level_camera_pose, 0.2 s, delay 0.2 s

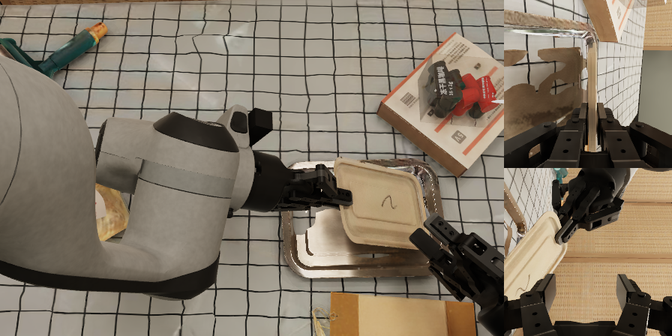R 225 643 183, -67 1 74, 0 -100 1, 55. L 117 682 246, 87 50 1, 50 -87 1, 7. Camera 786, 0 92 39, 100 0 0
R556661296433501574500400501055 L529670311587550501550413501007

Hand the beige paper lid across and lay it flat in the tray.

L530673312587550501550413501000
